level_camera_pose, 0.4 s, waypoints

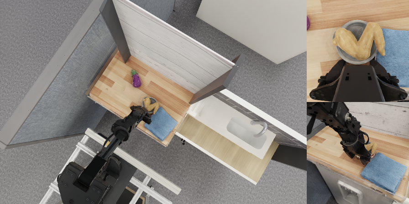R -45 805 36, 19 96 22, 76 -1 -65, 38. Camera 828, 0 99 10, 100 0 0
R489701259519596522576499435038

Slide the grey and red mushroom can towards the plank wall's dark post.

R494701268529594520557500418039
